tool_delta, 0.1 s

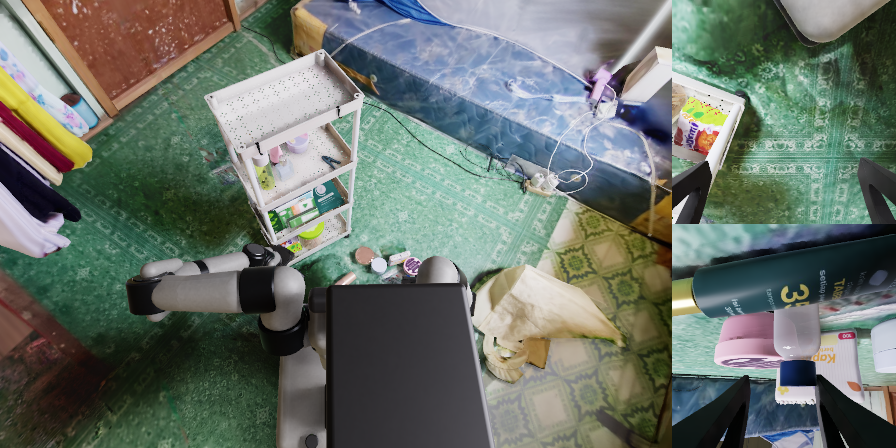R 306 1426 486, 1 70 72, -100 1 1, 41. L -197 1136 406, -3 100 1, -55 -1 -83, 89. Camera 1494, 0 89 46, 100 0 0

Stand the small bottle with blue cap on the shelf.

R504507503497501498501 L500500500
